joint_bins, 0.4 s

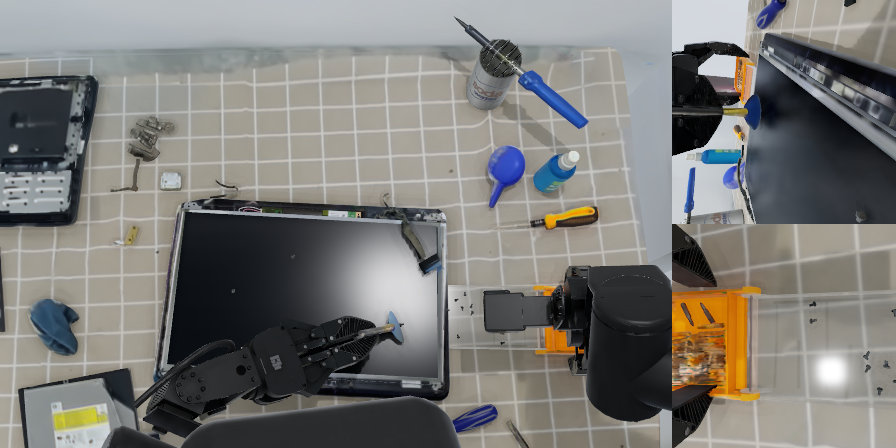R joints -35 -70 84 -130 10 67 46, 249 -334 4, -1 -14 -99, 100 -4 0, 87. L joints 31 15 -22 -127 159 -19 49, 232 -52 97, 29 -83 -48, 94 34 -2, 8. Camera 135 -14 1109, 23 -1 -97, -3 -100 0

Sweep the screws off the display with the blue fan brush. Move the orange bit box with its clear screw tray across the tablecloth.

128 128 128 128 128 128 128 153 102 115 97 144 120 107 112 0
